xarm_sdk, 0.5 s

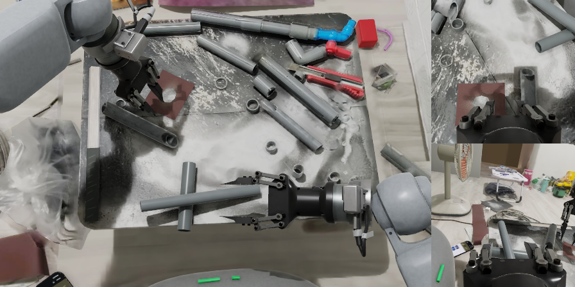R 317 -10 105, 14 93 -35, 98 -8 18, 55. L 534 120 35, -17 -29 -94, -87 49 0, 32. Camera 124 18 986, 32 -2 -95, -5 -100 0
right.set_servo_cartesian([316.5, -10.4, 104.6, 152.3, -67.0, 111.2])
right.set_gripper_position(485)
left.set_servo_cartesian([534.2, 119.5, 34.8, 180.0, -19.6, -119.4])
left.set_gripper_position(284)

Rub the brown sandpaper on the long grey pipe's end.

right.set_servo_cartesian([335.4, 15.3, 81.8, 156.0, -60.6, 116.4])
right.set_gripper_position(447)
left.set_servo_cartesian([534.4, 120.6, 34.9, 179.9, -19.7, -119.2])
left.set_gripper_position(279)
